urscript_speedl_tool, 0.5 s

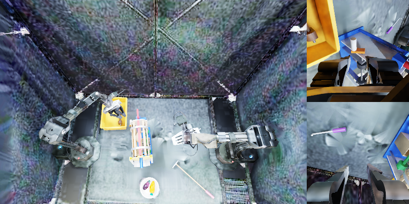R 153 995 276, -10 94 33, -94 1 -33, 30. L -208 1073 430, 65 71 -29, 75 -66 6, 28. Camera 1236, -1 89 45, 100 1 0

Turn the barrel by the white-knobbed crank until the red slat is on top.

speedl(in_tool([0.000, 0.000, 0.000, 0.00, 0.00, 0.00]), a=5) # right
rq_move(136) # right
speedl(in_tool([0.000, 0.001, 0.000, 0.00, 0.00, 0.00]), a=5) # left
rq_move(141) # left
